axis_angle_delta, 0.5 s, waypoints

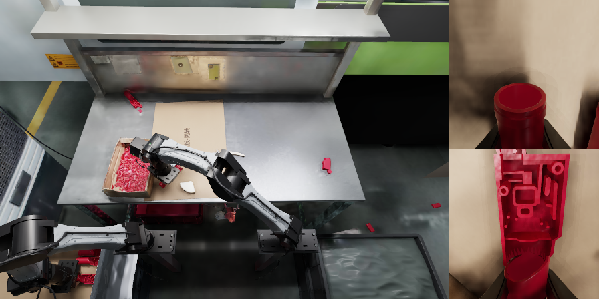R 228 199 189, 3 5 -100, -57 -82 -6, 25. L -102 526 25, 0 -1 -100, 100 1 0, 25. Camera -184 -7 1077, 53 -2 -85, -1 -100 2

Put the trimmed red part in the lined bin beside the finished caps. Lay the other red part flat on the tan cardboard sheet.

right position: -0.3 -0.5 -0.7; rotation: -0.88 0.47 -0.03 1.6; gripper: 0.0
left position: 0.2 -0.4 -0.6; rotation: -0.97 -0.07 -0.23 1.1; gripper: 0.0
